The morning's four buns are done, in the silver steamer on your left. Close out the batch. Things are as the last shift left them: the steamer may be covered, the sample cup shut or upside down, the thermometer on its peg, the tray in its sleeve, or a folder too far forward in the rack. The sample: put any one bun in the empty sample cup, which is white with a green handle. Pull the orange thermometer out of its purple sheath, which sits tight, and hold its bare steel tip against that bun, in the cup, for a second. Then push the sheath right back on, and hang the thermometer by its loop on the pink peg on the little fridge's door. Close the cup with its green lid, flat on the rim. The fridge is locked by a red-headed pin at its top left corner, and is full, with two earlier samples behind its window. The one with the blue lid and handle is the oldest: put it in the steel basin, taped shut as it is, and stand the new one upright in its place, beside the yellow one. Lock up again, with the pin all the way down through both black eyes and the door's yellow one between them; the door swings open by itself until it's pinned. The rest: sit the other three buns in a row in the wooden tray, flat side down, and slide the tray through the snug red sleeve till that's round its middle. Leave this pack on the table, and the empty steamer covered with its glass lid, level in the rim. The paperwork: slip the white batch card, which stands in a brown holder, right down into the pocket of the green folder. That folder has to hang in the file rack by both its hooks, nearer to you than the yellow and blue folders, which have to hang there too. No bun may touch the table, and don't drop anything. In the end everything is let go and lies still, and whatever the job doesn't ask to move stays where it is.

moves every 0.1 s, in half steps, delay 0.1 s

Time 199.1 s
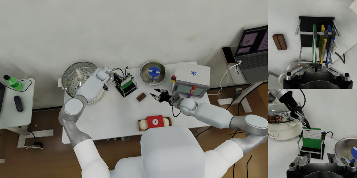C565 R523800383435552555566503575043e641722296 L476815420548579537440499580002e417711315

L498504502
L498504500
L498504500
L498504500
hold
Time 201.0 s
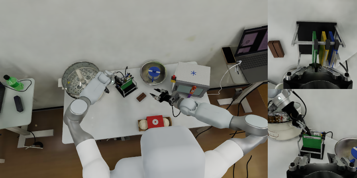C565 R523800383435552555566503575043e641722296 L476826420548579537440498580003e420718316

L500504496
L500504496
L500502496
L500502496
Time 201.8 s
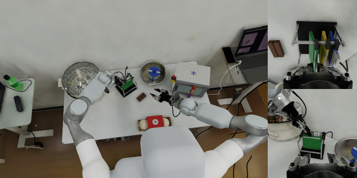C565 R523800383435552555566503575043e641722296 L476826420548579538440498580011e420718316

hold
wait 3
L498496500
L498490500
L498470500
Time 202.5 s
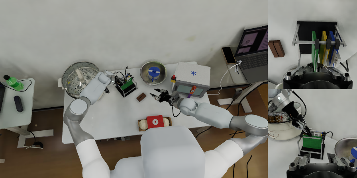C565 R523800383435552555566503575043e641722296 L476826420548579537440498580011e419718316

L498450504
L500420502
L503404494
L507404469504500498540
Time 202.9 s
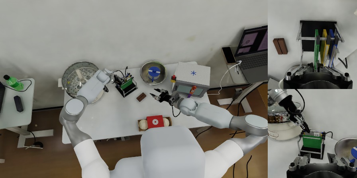C565 R523800383435552555566503575043e641722296 L475817418547580536440499580011e416712314

L514414445504500498540
L515440447500502498540
L517456466500502498529
L507474491502500498517
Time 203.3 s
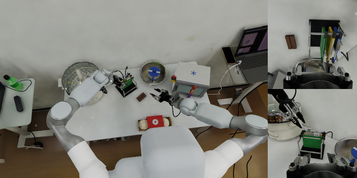C565 R523800383435552555566503575043e641722296 L477804408547580536440499580057e407702308

L504484502502500498508
L501490508
L501490508
L501490508
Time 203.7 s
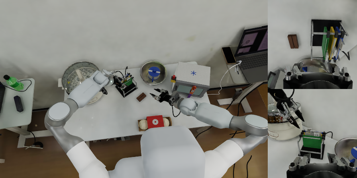C565 R523800383435552555566503575043e641722296 L477803407548580536440499580069e406701306

L501490508
L499490506
L500494504
hold
hold
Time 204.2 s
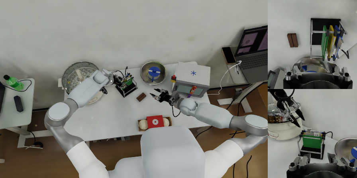C565 R523800383435552555566503575043e641722296 L477802407548580537440499580069e406701306

hold
hold
hold
hold
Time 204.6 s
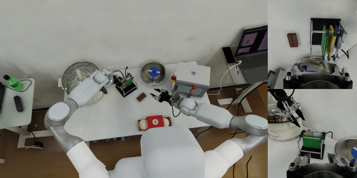C565 R523800383435552555566503575043e641722296 L477801408548580537440499580069e406701306

hold
hold
hold
hold
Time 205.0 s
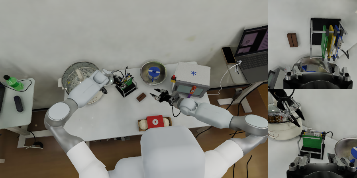C565 R523800383435552555566503575043e641722296 L477801408548580537440499580069e406701306

hold
hold
hold
hold
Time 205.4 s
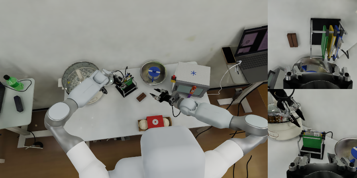C565 R523800383435552555566503575043e641722296 L477801408548580537440499580069e406701306

done
